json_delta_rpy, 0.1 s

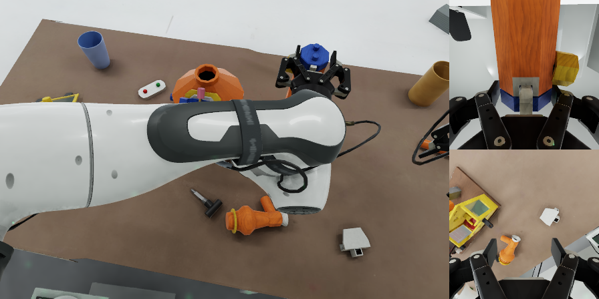R 399 -329 300, 7 24 -97, -74 -64 -22, 75. L 626 -102 321, 100 -3 2, 3 100 1, 71. Camera 140 4 763, 45 8 -89, 19 -98 1

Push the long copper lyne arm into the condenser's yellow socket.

{"right": {"grip": 0.86}, "left": {"position": {"x": 0.3, "y": -0.1, "z": 0.2}}}
